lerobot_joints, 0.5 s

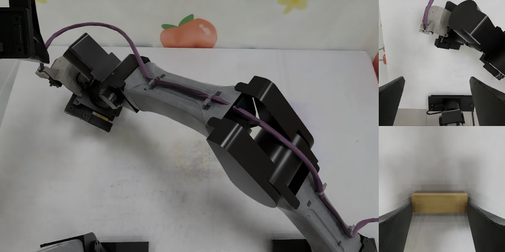R joints 53 140 112 -26 -13 -16, 330 247 22, 17 59 -79, 95 -30 -1, 72. L joints 12 85 111 -87 6 11, 276 277 326, 50 1 -86, -1 -100 -1, 87. Camera 59 48 614, 36 -1 -93, -1 -100 1
{"right_j1.pos": 52.7, "right_j2.pos": 139.8, "right_j3.pos": 111.8, "right_j4.pos": -26.3, "right_j5.pos": -12.5, "right_j6.pos": -15.5, "right_grip.pos": 82, "left_j1.pos": 11.9, "left_j2.pos": 84.9, "left_j3.pos": 111.2, "left_j4.pos": -86.7, "left_j5.pos": 5.6, "left_j6.pos": 10.7, "left_grip.pos": 100}

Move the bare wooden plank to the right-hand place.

{"right_j1.pos": 49.5, "right_j2.pos": 127.5, "right_j3.pos": 102.5, "right_j4.pos": -30.2, "right_j5.pos": -14.4, "right_j6.pos": -18.8, "right_grip.pos": 35, "left_j1.pos": 11.9, "left_j2.pos": 84.9, "left_j3.pos": 111.2, "left_j4.pos": -86.7, "left_j5.pos": 5.6, "left_j6.pos": 10.7, "left_grip.pos": 100}
